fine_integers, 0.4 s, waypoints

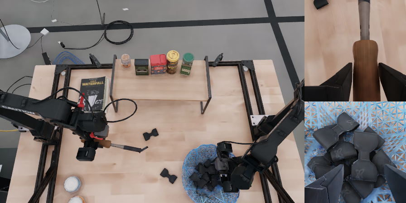R -155 -226 45, 0 54 -84, 100 0 0, 47. L -64 213 156, -15 -34 -93, -98 14 11, 30. Camera -306 22 1033, 42 0 -91, -2 -100 0
-15530,-22614,4466,-18989,-18952,-5648,4748,-6424,21307,15637,18440,-20924,2188,2994

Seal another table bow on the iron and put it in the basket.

-13097,-19474,9088,-18992,-18973,-5577,4772,-6390,21274,15665,18456,-20897,2246,1
